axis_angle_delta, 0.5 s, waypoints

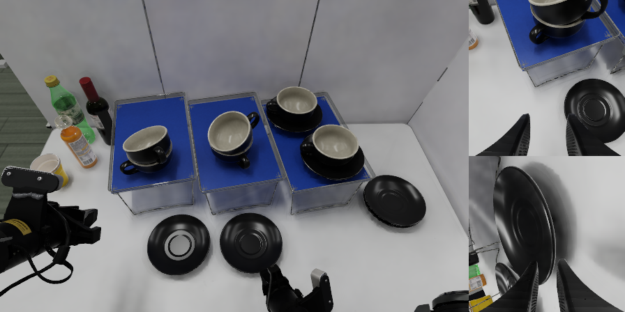R 189 -62 53, 73 28 -62, -58 -21 -78, 14. L 235 272 266, 65 -13 -75, -19 -98 0, 29. Camera 1 8 732, 61 0 -79, 0 -100 0

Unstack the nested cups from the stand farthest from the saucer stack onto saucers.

right position: -0.2 -0.5 0.0; rotation: -0.88 0.16 0.45 0.7; gripper: 1.4
left position: 0.0 0.0 0.0; rotation: -0.93 0.07 -0.35 0.1; gripper: 3.0
